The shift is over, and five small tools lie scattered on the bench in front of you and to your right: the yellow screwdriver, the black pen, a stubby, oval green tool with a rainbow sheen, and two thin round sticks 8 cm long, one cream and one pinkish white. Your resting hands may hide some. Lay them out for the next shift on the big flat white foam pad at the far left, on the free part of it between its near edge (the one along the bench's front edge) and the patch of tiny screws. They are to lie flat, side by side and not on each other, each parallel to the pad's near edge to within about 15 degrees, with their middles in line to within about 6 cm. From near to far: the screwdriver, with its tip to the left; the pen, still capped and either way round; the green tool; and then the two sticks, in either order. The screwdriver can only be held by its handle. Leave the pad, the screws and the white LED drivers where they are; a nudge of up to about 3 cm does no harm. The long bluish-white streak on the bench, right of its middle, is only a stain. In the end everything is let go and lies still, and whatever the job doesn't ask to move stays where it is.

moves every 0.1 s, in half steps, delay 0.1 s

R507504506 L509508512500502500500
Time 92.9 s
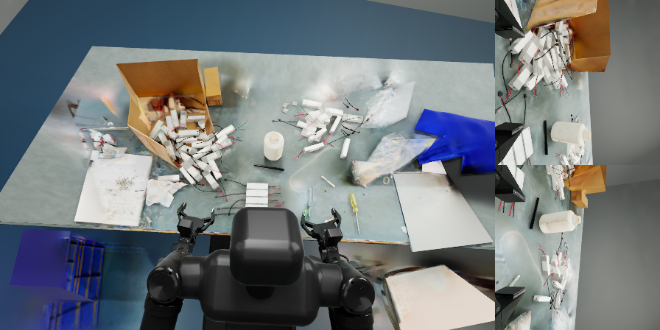C569 R570750305493523597600497508108e573710170 L456757313522528594597502477107e430713182

R510510511 L517518522500504500500
R520518518494500500500e560516518 L530528536500516500500e436542551
R524522525489500500500e579516524 L537534544498528501500e415548570
R524520530484496497500 L535530543497536503500
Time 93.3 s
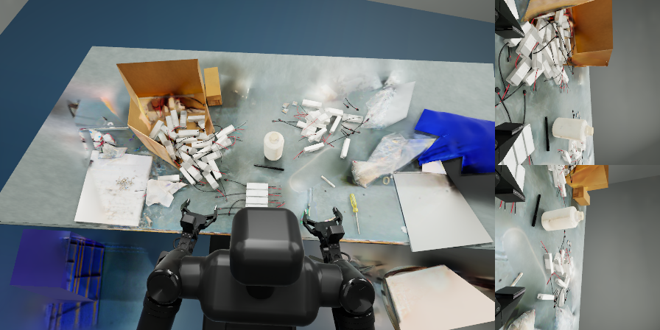C569 R573753308494527596600499507108e578712172 L460761318529529591595502469107e425717188

R527520533480498497500 L529524538496538501500
R528514530479498495500e556528537 L521520535497538503500
R526510529479498495500e558528542 L518518532498538505500
R523512528477496496500 L517518530498536505500
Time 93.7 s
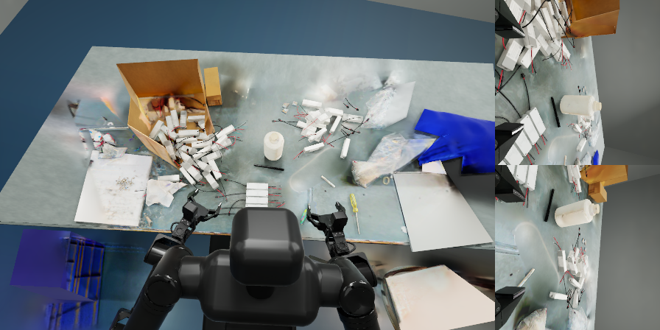C569 R578760313493545589600499509108e590718180 L467767325555532577581501441107e411725204

R524510532478494498500 L518518532496536506500
R527508533479494495493 L520518531495538508500
R529508532479494495493 L523518532495538508500
R527508533479492495485 L525518533495536508492
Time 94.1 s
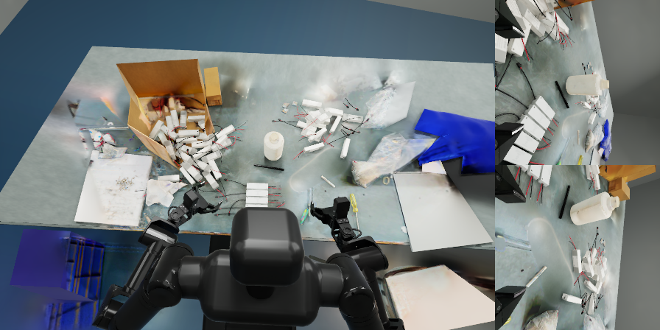C569 R582764317489561579599500514102e600726192 L471771330572538558562501422107e402729220

R532512535481490494489e558526587 L525520533495536508492
R532514535481490494483e562512586 L528518535495536510485
R533518532478488493488 L528520536496536512490
R531518533481486494482 L531518538497536514485
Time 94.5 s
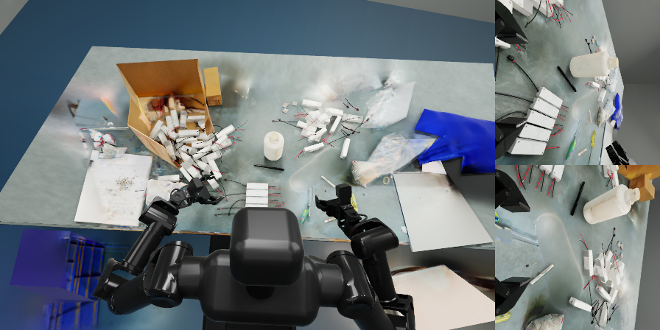C569 R587768322486572568598499521086e609729206 L476775335581545538542501409095e398731236

R527520533481484494488 L533518539497536514490
R525524527481484494482 L537516542497534516483
R523524528483482494488 L540516545497534516488
R524528525483480494482e561442563 L548510544498534518481
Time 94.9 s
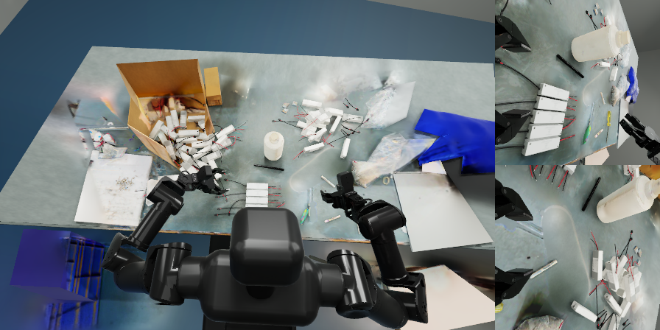C569 R592773328481582554594500533063e621725223 L484780342582556512514500401074e402733259

R526528524485480493488e557436562 L551506547499532522487
R527530522486478492483 L558502547502530523480
R524532523486478492488 L560502546502528523486
R525532521489476493483 L559506544502524523480
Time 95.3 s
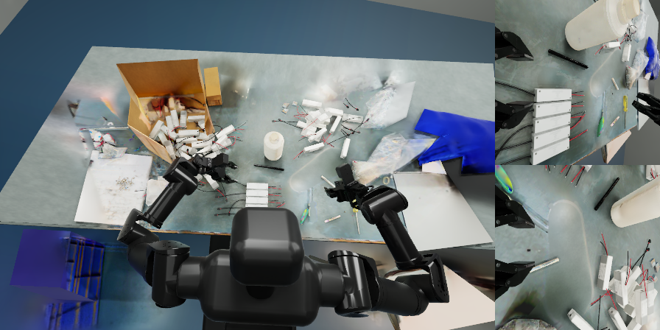C569 R597780332477588542588500548043e630714234 L494782351573568495492500400052e412734279

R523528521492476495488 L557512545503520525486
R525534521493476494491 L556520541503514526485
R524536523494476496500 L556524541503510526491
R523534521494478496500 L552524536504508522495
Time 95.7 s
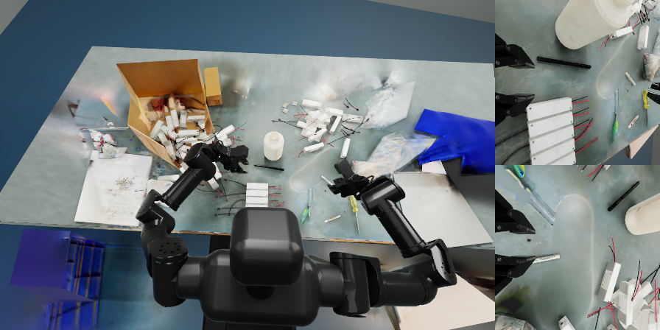C569 R601786337473590533578501563030e633709242 L505786359558580489482500402033e425732293

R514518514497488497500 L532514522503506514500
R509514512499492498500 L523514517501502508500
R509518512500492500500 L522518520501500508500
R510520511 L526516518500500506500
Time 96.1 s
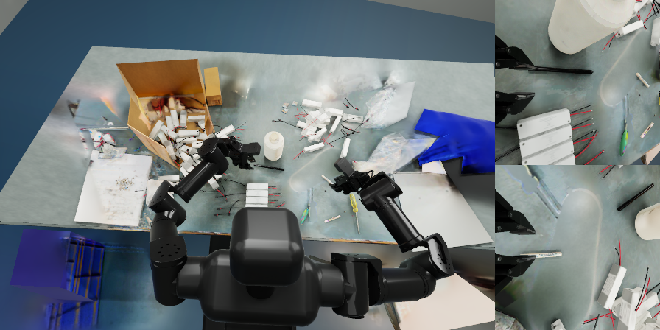C569 R604790339472591530572500569030e632710246 L512789363552585489480500402032e434730299

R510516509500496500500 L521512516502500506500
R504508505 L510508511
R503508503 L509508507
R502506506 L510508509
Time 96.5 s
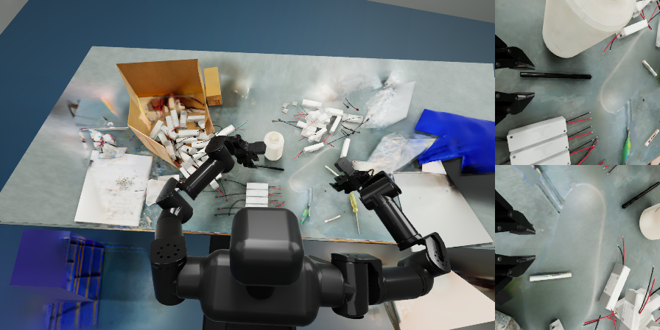C569 R605792341471591529571500570030e631711247 L514791366550586490480500402032e440729302

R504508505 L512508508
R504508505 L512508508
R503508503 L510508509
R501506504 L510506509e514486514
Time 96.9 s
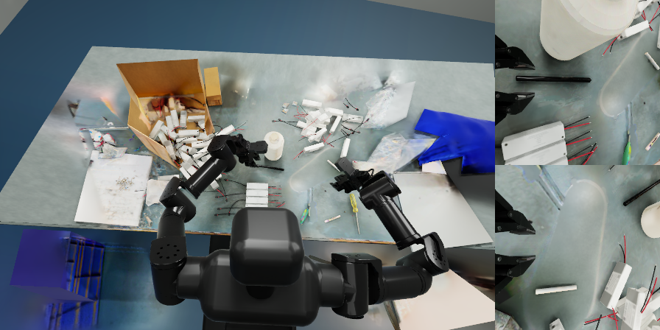C569 R606793341471591529571500570030e631711248 L517793367550586489480500402032e442728303

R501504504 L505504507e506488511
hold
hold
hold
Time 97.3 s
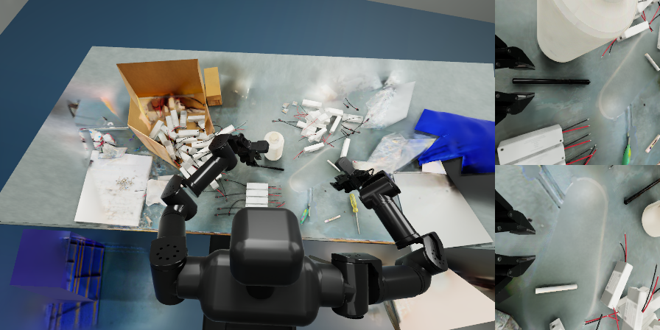C569 R606794342471591529571500570030e630712249 L518793368550586490479500402032e444727304

hold
R504500516 L504504500501500502500
R508500533 L510508498
R513498553 L517512494
R515496565 L517516494501498502500
R516496573 L515520494
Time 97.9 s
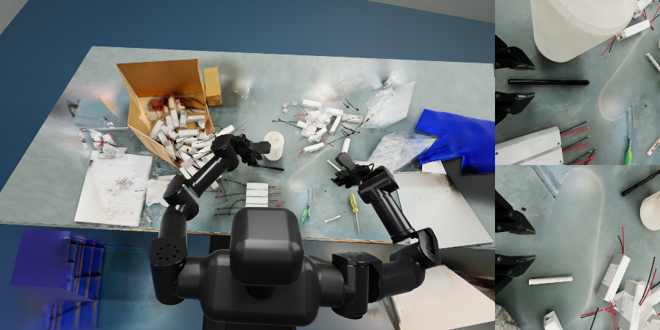C569 R609794350471591528571501570030e627715256 L520795368549587491480501402032e446727304

R517496575 L514524493
R517506568 L509522495
R515516565 L506520493e508494505
R508532540500502500500 L505518496e505492507
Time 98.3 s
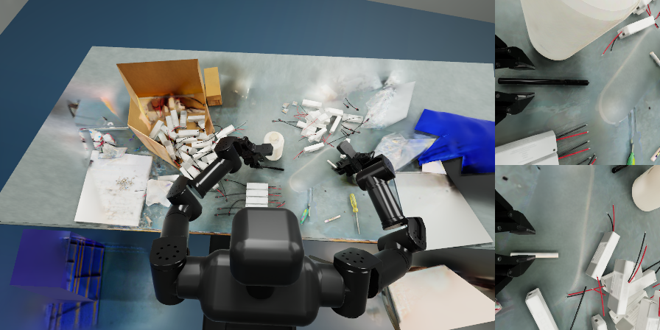C569 R612796364471591529571500570030e621718266 L522799366549587491481500402032e448728304

R503538520 L500514500
R504534505 L500508500
R503522501 L502504499
R503510501499502498470 L502502499498500501467
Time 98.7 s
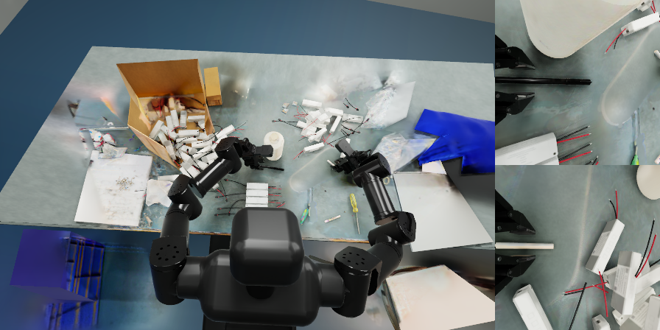C569 R613802366471591529571501570030e617720271 L522801367548587491480500402032e448727304

R500504500499500498470 L502502499498500501467
R500502500500500500481 L504500499500500500479
R499502498500500500494 L501500497500500500491
R499502498500500500494 L501500497500500500491
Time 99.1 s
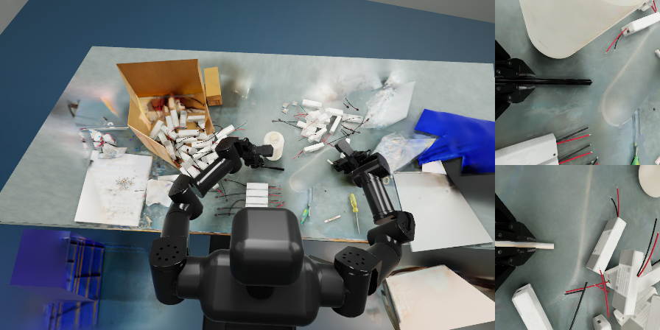C569 R613802366472591529572500570007e617720271 L523801367548587491480500402009e449727304

R499502498500500500494 L499502498500500500491
R499490498 L501488497
R499478498 L500476500
R503452501 L500452500
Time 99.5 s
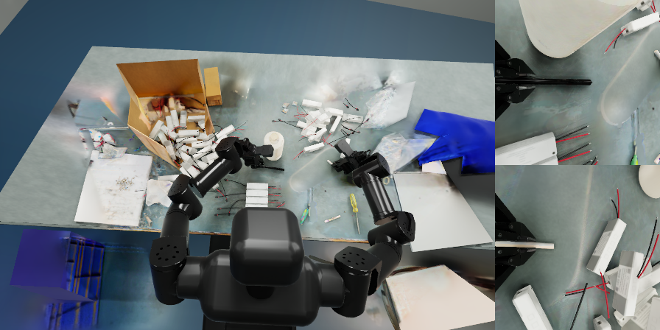C569 R612801366472592529572500570007e618719271 L522800366548587490480500402009e448727305

R501432504 L501434502
R502450506 L504450505
R500478506 L506480504e493488509
Le496492506
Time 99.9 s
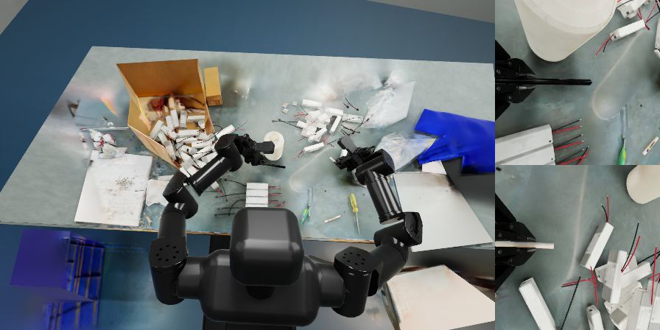C569 R613793366472591529572500570007e621717269 L523792366549587490480500402009e445725305

L497498503
hold
hold
hold
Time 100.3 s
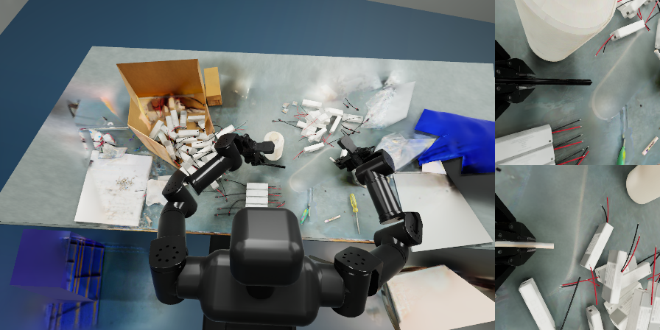C569 R613793366472591529572500570007e621717269 L522792366548587491480500402009e443725306

hold
R491498499 L485492495500498500491
R480496497 L472486487500494500491
R466496493 L454482479499480498491
R459496492 L447478473499468496491
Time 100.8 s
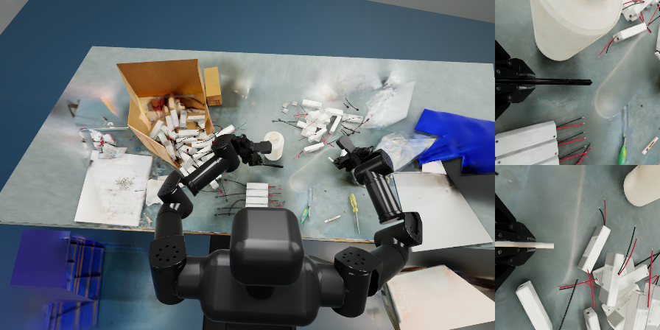C569 R609792365472591529572500570007e621717269 L517789365549587494487500401009e437726303

R452494490 L442474470500464494491
R449494489500502500494 L446472469500464494491
R447494490 L443476468500462494491
R445496490 L444476469501462491491
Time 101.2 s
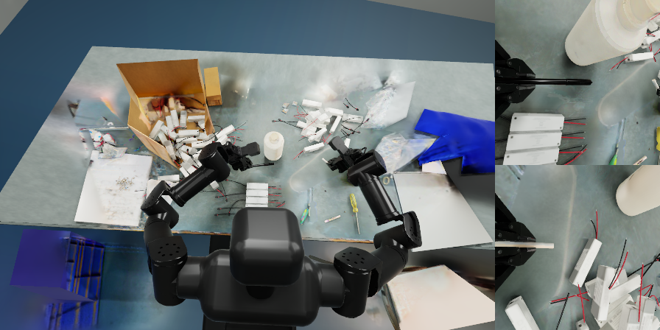C569 R600790363472592529573500569007e620719267 L505784360551586508515500401009e424731293

R445496490500502500494 L440480469501462491491
R445496488 L438482470503462490491
R445496488 L440486469503462490491
R447498490501502502494 L437490468503462490491
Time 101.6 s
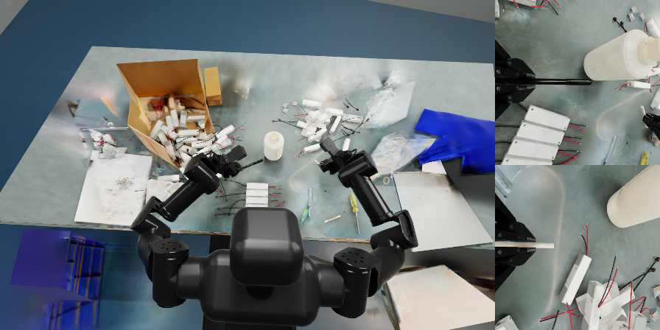C569 R591789361473592529573500568007e619721267 L494780355552583522538501408009e418737281

R445498490 L437492468503462490491
R445498490500502500494 L437496468504460492491
R445498490 L437498468504460492491
R445498490501502502494 L434500467504462492491
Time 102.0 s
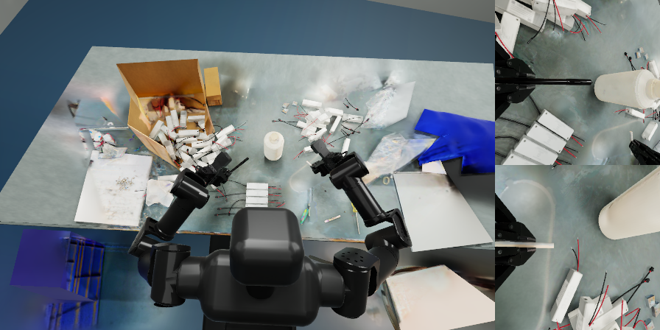C569 R579789359474592530575500566007e615725268 L479778349547578541565501424009e417744260

R445500490 L433502467504460494491
R445502488501502502494 L433504467504460494491
R445502490500504500494 L434504467504460494491
R445500490 L431502468505460496491
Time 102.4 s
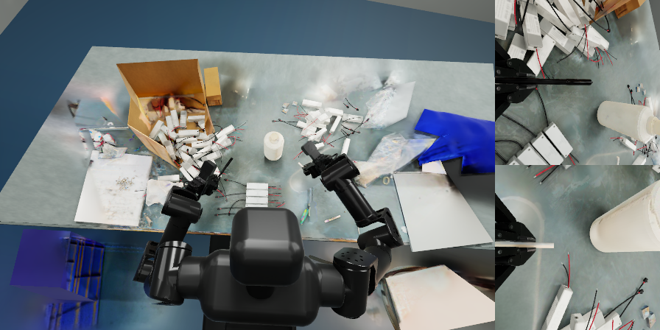C569 R570789357474592530576500565007e611729268 L468778344538575554581501442009e423748244

R442500494 L431502468505460496491
R445500495501502502494 L429502469503460497491
R445500497 L429502471501460497491
R446500499502502499494 L430502472502460499491
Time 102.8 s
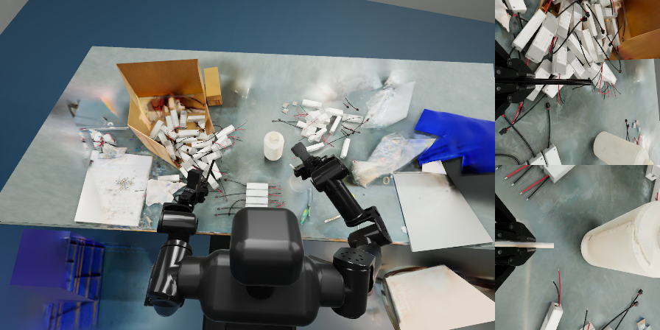C569 R558789356474592531577501564007e603734271 L452778338520573566596500470009e434749227

R447500500502504499494 L430502472500460500491e545496460
R442502500 L430502472498460501491e543496471
R446502503 L424500473498458501491
R446500505500502500494 L428500473497458499491
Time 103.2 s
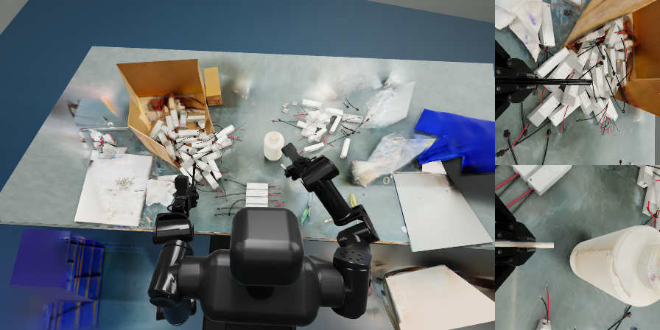C569 R548789356474591532578500562007e596736273 L438779333500573568600500499009e443749221

R447500507e485486533 L429500475495460498491
R452498509500504500494 L417500477494460502491
R448502510 L416500480494458500491
R445502507 L418502479493458498491
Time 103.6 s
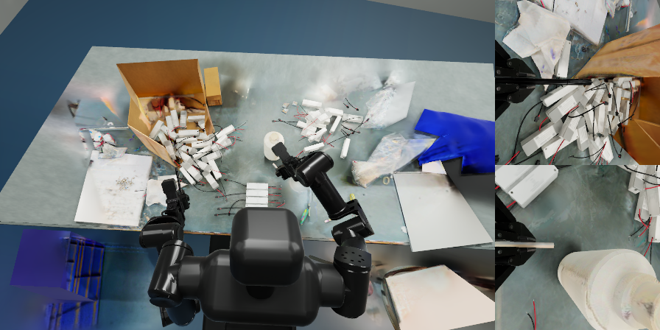C569 R538789357475591533580500560007e590736278 L425779328484576563596499526009e444749221

R447504507500502500494 L414500481492458501491
R448504509500504500494 L421500482493460498491
R447506507 L424502483494460496491
R447506507498502501494 L423504482493460494491
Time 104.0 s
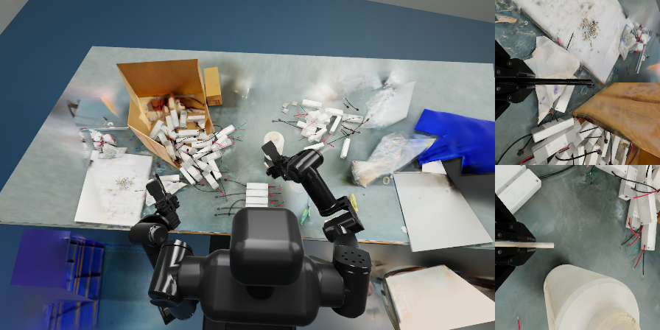C569 R527789359476591533581500559007e583736282 L410779324468579552585500552009e443751225

R447508507e465494521 L427508480493460494491
R445510507500502500494e469492520 L427508482493458494491e490504525
R450510510 L431510481493460494491
R446512505500502500494 L429512481495462493491
